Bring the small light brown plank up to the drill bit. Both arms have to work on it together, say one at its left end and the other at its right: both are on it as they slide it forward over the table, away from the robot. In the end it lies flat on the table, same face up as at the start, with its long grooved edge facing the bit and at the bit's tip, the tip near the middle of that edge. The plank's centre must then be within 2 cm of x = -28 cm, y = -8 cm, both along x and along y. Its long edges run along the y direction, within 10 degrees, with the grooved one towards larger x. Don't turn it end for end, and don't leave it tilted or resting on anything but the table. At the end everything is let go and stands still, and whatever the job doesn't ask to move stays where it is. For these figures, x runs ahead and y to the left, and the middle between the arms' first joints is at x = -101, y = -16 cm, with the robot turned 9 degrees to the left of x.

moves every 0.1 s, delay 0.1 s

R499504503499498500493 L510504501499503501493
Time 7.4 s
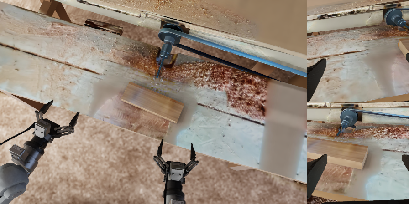C574 R520737286511529595599501488101e541745133 L422737318540529587591502458100e324746202

R499508507497497500493 L520508503498506502493
R500515512495495500482e524480514 L534515505496511503483e495485536
R498518516493494500486e531474518 L544519507494514504486e495480546
R501523517492493498478 L546522509495515505478
R499524517493493499485 L548524508495516505485
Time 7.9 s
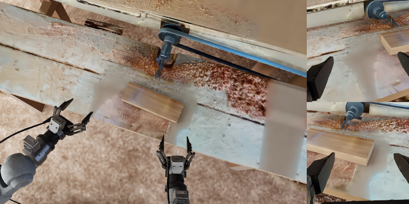C574 R518744292502538593600501498078e548739138 L440745319555537575580503440079e325742215

R501527517493494499478 L547528509494515505478e513487544
R500528517493493499485e519479521 L546528510495514505484e515483546
R500525515494494500490e521476519 L538525509496513505489
R504522512495496499500 L532522508496510504500
R500515508497497499500 L521515507498506502500
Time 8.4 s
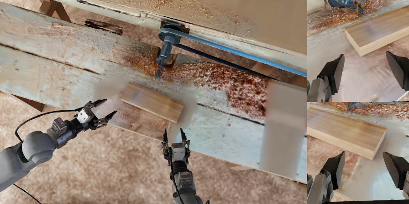C574 R518757299492548588600501509056e555732146 L461757322568548555562502422056e332737233

R501510505498498499500e509487509 L514510504499504501500e501483520
R499505503e509487506 L506505502e496482515
R503502501 L499502503
hold
hold
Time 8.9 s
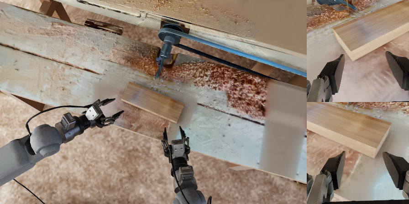C574 R518759301491549587599500511056e557729149 L465760322570549552559501420056e334734239

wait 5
R501505504 L502506504
R502511508 L504511507
R502515512 L507515510e506494511
R503516515e502498514 L509515512e507492514
R502511517e503496517 L510512513
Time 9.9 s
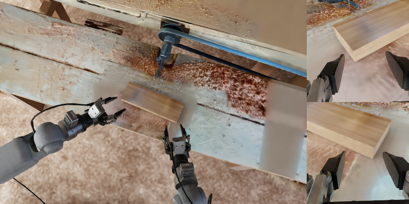C574 R519764305490549587599500511056e556731152 L467765327570549553560501420056e336733241

R502508517 L513509511
R499503517 L514503510
R498501515 L512501511e510491514
R496500517500501500500e499500519 L507500515e507486516
R493501519500502500500e498500522 L503500518500502501500
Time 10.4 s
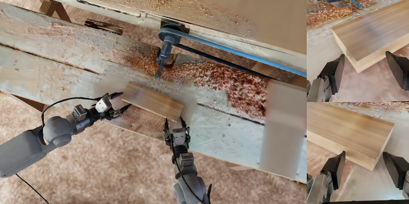C574 R519766313491549587600500510056e555732161 L472767332570549552559501420056e341731247

R490501521500502500500 L499501523500503501500
R490501520 L498500524
R492500514500501501500 L498500518500501500500
R495501511e500496514 L500500513e503490509
R495501510499501500500e502493514 L500501512500502500500e503489509
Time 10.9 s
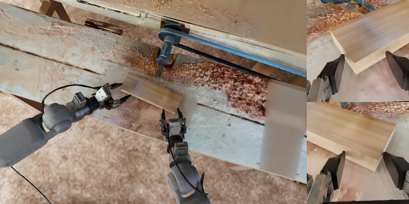C574 R517766322494549587600501506056e553733169 L471767342571549550557501418056e343727252

R495501510 L500501510
R495500507 L499501507
R498501505500501500500 L502500506
R499501505 L503500506
R499501506e504491508 L502500507
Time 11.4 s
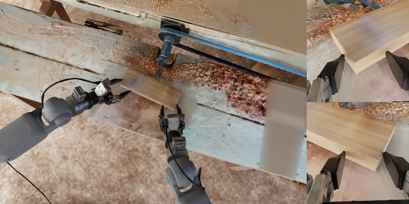C574 R516766325496550587600500505056e553731173 L471767346572550549556501417056e344724254

R502500505e506487507 L502500506e503492506
R504500504 L502500506e502491506
R503500502 L500500503
hold
hold
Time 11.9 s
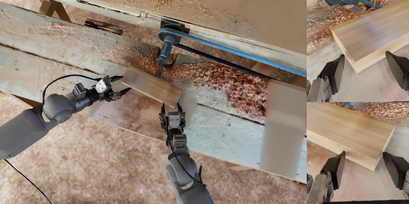C574 R517766326496550587600500505056e555729175 L471767348572550549556501417056e345722256

hold
R503499494500500500514 L494499498500501500514
R506497487500500500514 L487497496500501500514
R504488474500500500525 L477488489500500500525
R500478466500499501518 L473479480500500500518
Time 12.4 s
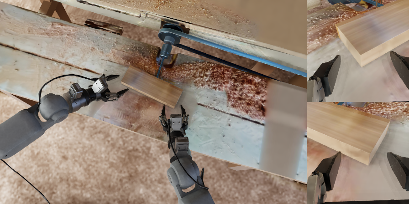C574 R519765321496550587600500504073e557726170 L466766347572550548555501417073e340719254

R495469463501499500526e517476471 L473469475501501500527
R493464464501499500518e516473473 L477463473501501499519
R490468472501499500511 L484468477500501499512
R493473481 L490475483e482482492
R494486490 L496487491e491487498
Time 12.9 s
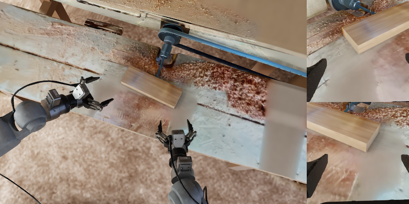C574 R518751306496549587600501504099e563717159 L454752337572550548555500417100e327713247

R497495496 L499494497
R498500499 L502500497
L501500498
hold
hold
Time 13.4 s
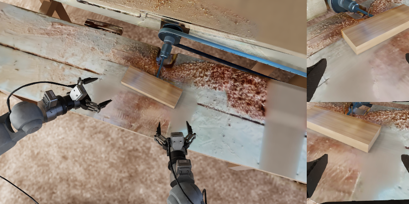C574 R518750305496549587600500505099e564716158 L454750336572549548555501417100e325711247

hold
hold
hold
hold
hold
